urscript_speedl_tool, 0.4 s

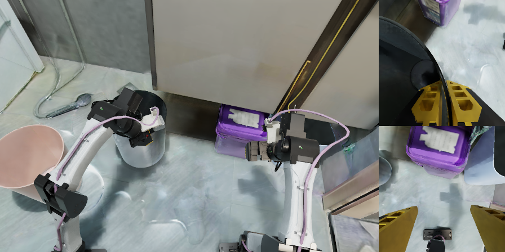R 302 700 396, -1 89 46, 100 -1 5, 94. L -104 743 463, 46 87 19, 38 0 -92, 6. Camera 1010, 5 82 58, 100 -6 0

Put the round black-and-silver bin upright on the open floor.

speedl(in_tool([0.000, 0.000, 0.000, 0.00, 0.00, 0.00]), a=5) # right
rq_move(0) # right
speedl(in_tool([-0.101, -0.079, -0.054, 0.24, -0.04, -0.37]), a=5) # left
rq_move(255) # left
